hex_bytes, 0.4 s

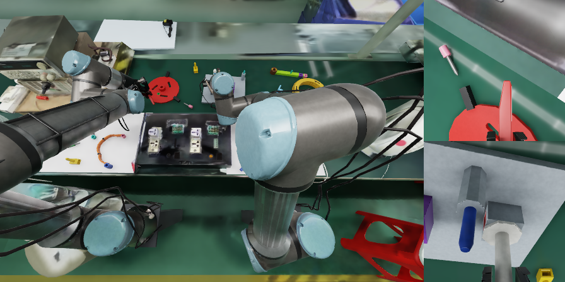R 16 655 601, -8 72 69, -99 0 -12, 24. L -310 627 501, 35 88 33, -79 46 -40, 19. Camera 753, 0 93 38, 100 0 0

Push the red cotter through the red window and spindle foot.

800800800800800800BB38CC482791B2B70FDECFFF
